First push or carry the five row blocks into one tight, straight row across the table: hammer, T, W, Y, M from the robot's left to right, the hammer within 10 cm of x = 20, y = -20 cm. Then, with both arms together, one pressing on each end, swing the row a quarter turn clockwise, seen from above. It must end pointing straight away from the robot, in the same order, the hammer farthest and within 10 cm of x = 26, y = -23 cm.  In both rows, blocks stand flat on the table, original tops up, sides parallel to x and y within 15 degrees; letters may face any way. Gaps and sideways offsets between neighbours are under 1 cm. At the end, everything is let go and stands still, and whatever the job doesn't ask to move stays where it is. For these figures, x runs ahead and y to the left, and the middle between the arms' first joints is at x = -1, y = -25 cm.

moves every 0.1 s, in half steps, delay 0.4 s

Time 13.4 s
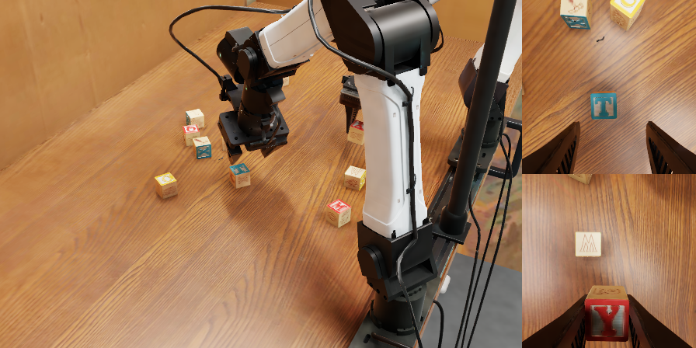C535 R543652497475593473412490546029 L495656482487594531591499541058

R509506496 L496500501
R510506498
R507504497
R504502499
hold
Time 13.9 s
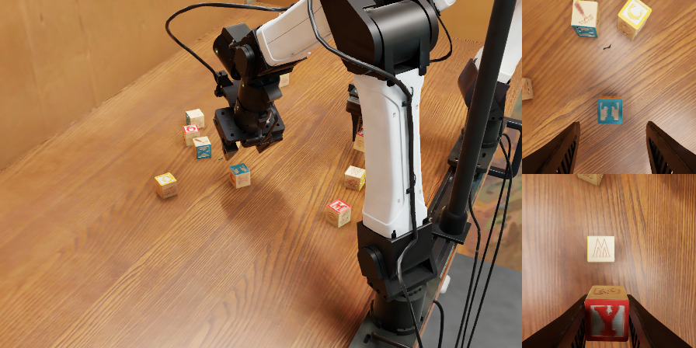C535 R545654495475593472412491547029 L493654483485593533591499542058

hold
hold
R496514495500500496490 L494510507500498500500
R492528490501500491490 L490522512501496502500
R496544491502500484490 L492542507497498499500
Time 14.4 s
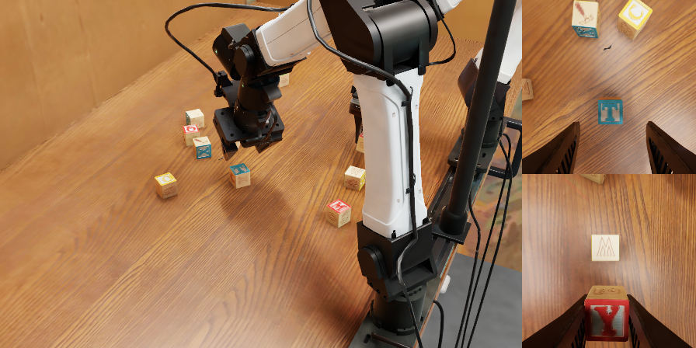C535 R546655495475592472412490547029 L493655483485593533591500542058

R502552493503502480490 L499556498492498495500
R501548491504502483490 L504558494489500494500
R499540487504502488490 L504556494489500494500
R498530490505502490490 L502540495494500496500
R502524493503504490490 L503526497
R501516497504504494490 L503512497
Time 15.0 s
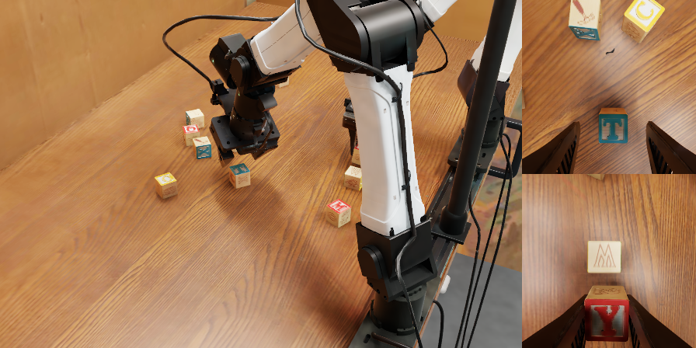C535 R544660493479594471411495546029 L491661485485594532590500544058

R500510500 L506510493
R501510504 L505510492
R504510505 L505510492
R504510505 L505510492
R504510505 L506508493
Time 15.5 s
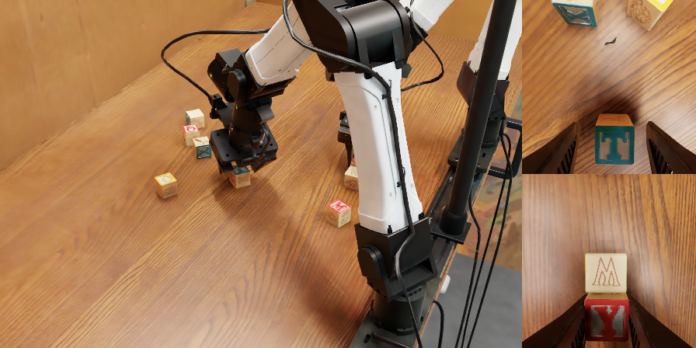C535 R543664490482594472411497546029 L491667485486595529590499544058

R503508503 L506508493
R501504502 L506508493
L506506493
L503504497
hold
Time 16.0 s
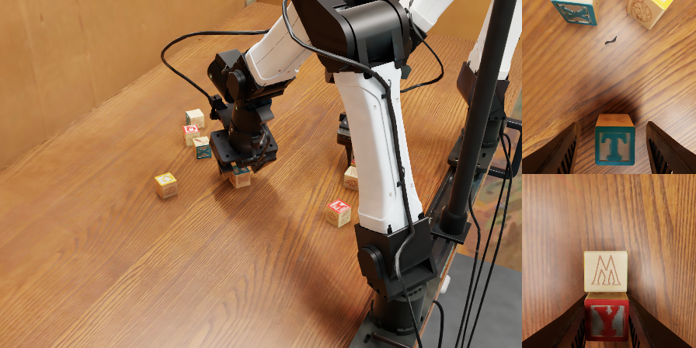C535 R543665490483595473412498547029 L491667485487595529590499544058

hold
hold
R500498500500500500530 L500500500497500499460
R500498500500500500530 L500500500497500499460
R500498500500500500519 L501498502500500500476
L501498502500500500483
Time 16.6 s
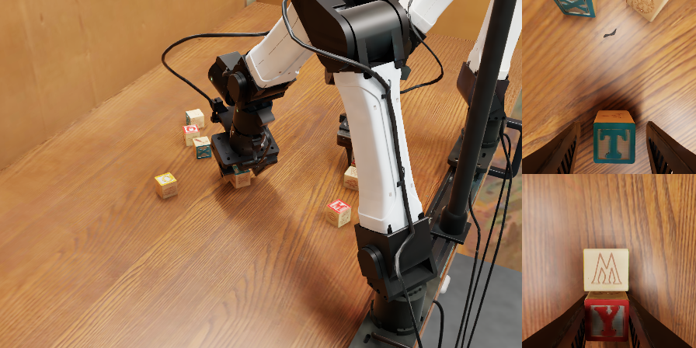C535 R544666490484595474412498547029 L491668484487595528590499544058

L501498502500500500483
L501498502500500500483
R498482501498500505500 L501482502503500501490
R498466501497500510500 L499466503503500503490
R493434498493500522500 L499434503508500505490
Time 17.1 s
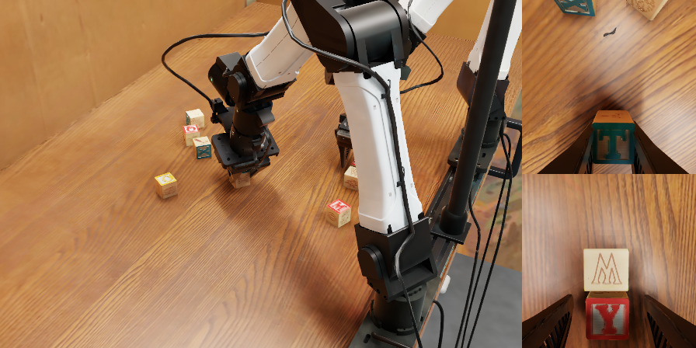C535 R544666490484595474412498547057 L491668484487595528590499544030

R491412499489500532500 L497402508517500511490
R501414513490508523500 L514396510520512512490
R515426528491514510500 L540406504517526511490
R532442561490530502500 L595434485508554505490
R537440584489544504500 L643456471503580503490
R538458588491544504500 L672472468503600503490
R533476580491538505500 L677480471508608503490
